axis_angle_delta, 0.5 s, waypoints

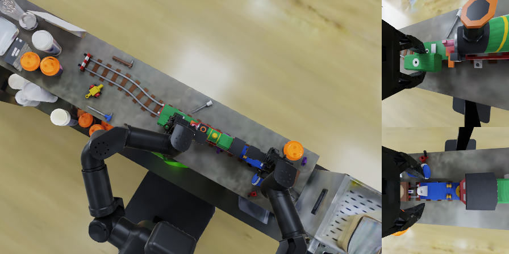R 513 -214 70, 0 0 -100, 100 7 0, 81. L 437 245 66, -4 27 -96, -100 -7 2, 52. Camera 389 102 1438, 6 4 -100, 52 -85 0

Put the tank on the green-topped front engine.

right position: 0.0 0.0 0.0; gripper: 8.2
left position: 0.4 0.1 -0.1; rotation: -0.51 -0.42 -0.75 0.7; gripper: 1.1
